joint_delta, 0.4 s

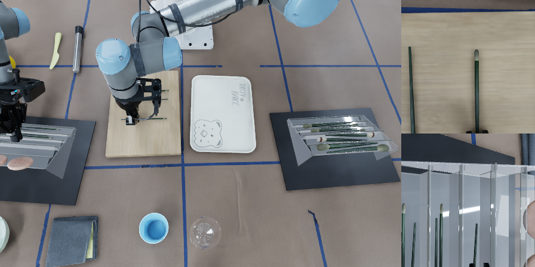R joints 39 -95 103 -47 83 -22, 521 -493 83, 59 -7 -81, 80 -9 59, 13. L joints -24 -165 -48 -101 -106 197, 439 -162 31, 0 0 -100, 100 1 0, 15. Camera 847 -13 808, -40 8 -91, 6 100 6

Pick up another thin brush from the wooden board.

R502492518490502499497 L500500500500500500485
